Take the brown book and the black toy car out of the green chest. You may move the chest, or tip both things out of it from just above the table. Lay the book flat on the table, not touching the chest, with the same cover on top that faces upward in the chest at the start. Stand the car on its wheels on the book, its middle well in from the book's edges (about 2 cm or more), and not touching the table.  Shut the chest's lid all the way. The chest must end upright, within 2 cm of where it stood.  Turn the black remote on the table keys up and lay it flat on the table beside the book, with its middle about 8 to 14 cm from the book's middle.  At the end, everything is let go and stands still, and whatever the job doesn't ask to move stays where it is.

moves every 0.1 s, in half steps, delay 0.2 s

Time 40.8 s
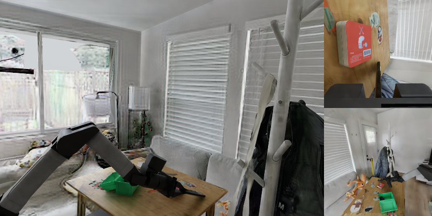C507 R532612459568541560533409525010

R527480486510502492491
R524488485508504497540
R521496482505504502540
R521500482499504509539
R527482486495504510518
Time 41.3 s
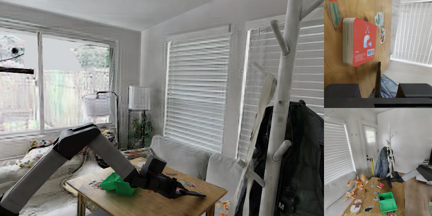C507 R532614459567543560531410530026

R536460487493506509500
R533466486489508512500
R533468484490508514500
R533472484488510515500
R529474481489510510500
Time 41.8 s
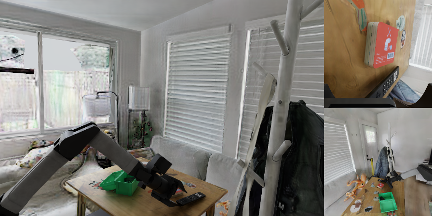C507 R530620458555563555545422543054

R526474478488510508500
R515472469491512505500
R506470464494512502500
R506470462497512499500
R503466459500514500500
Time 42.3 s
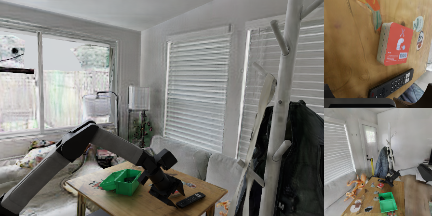C507 R527621455544577546555436554054

R508466463503516497500
R517466469505516496500
R520466472507516495500
R522466473507516495500
R523466475506516494500
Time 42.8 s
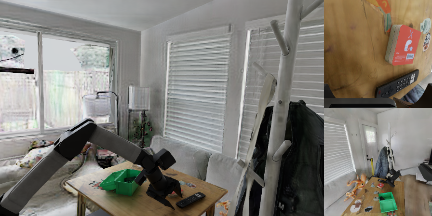C507 R524621453542580543556440558053

R523464475506516494500
R521466476507516495500
R522468478506512494500
R521468486506508492500
R515470501504502492500
R508472516504498492500
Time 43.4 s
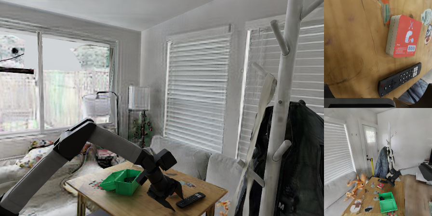C507 R525621449543581540561441553054

R504472524504494492500
R503474522504494492500
R504478518504494494500
R503488514
R500496511
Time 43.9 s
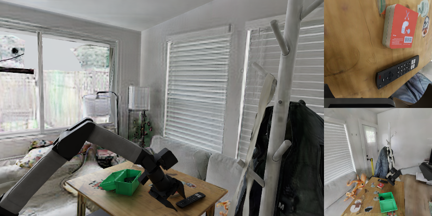C507 R527619447546579540561439551054

R500498511
R501498508
R501498508
R502498506
R501498504
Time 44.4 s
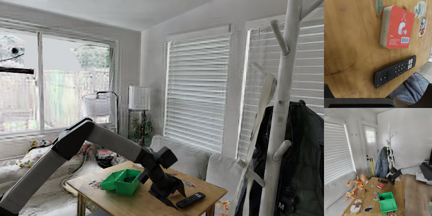C507 R527618448547579540560438551054

hold
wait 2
R503482501501500497500
R503466501502500495500
R503422501506500487500
R502382499510502480500
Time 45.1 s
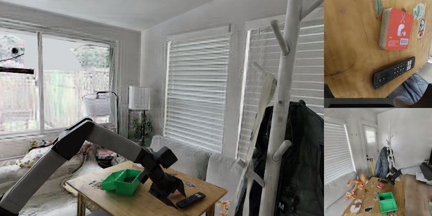C507 R527617448547578541559438551054

R493362509515508482500
R480368515519516489500
R456414532529534511500
R439456543538550529500
R422492555548570551492
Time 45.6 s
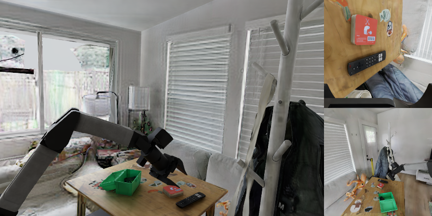C507 R526594452556568547552427544054

R411510561554584564492
R410512563559596566500
R410522565560602570500
R409538566557608573500
R410552570556610576500
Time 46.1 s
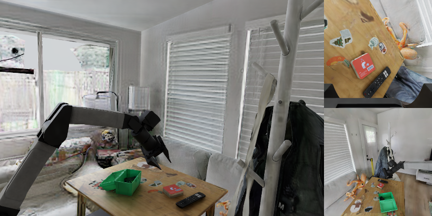C507 R508587467552571548581441499047

R409566574554612576500
R406572575552614577500
R409566574547614573500
R414558575545610567500
R430554567537600557500
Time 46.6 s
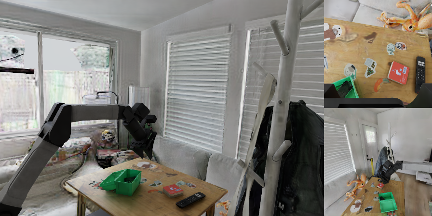C507 R487588483547576544576489436046

R441556557530592551500
R463572538517576543500
R476586528509562537500
R492602513495544529500
R501612502487530524500
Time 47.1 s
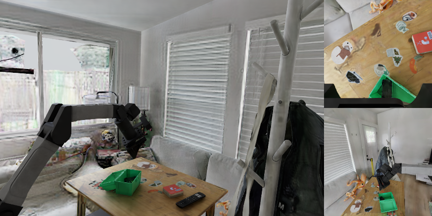C507 R471591497544581540534526410046

R504604494485518518500
R506590492485512512500
R505568490486510509500
R505560490488510508500
R505560490487508507500
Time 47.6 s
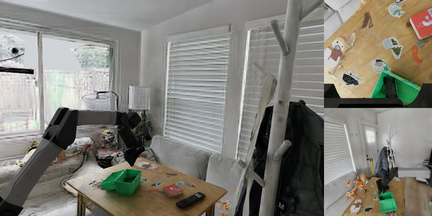C507 R469601499540585534521528406046

R505554490487508507500
R505552490489508506500
R505552490489508506500
R503546490489506506500
R501532491493504505500
